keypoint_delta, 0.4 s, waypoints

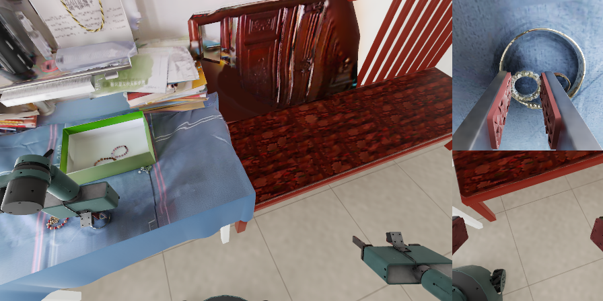R 408 623 143, -3 77 63, 100 2 2, 86. L -368 632 217, 0 100 0, -98 0 -21, 18. Base. Camera 653, 0 81 58, 100 0 0

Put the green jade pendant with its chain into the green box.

R500500500500500500500500500 L500500500489500498510500502 B500500500
